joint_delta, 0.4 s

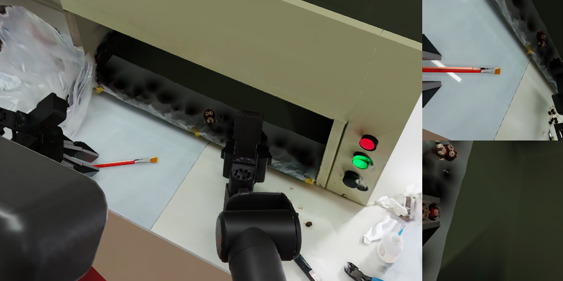R joints -30 -2 46 -51 -29 4 -15, 596 20 32, 85 30 -43, 33 -95 0, 23. L joints 1 55 -26 -94 25 14 -32, 398 270 19, 42 -58 -70, -81 -59 0, 26. Camera 6 -209 956, 49 26 -83, 47 -88 0

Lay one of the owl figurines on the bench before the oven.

R599385534244461569410477 L476470519450527560556533
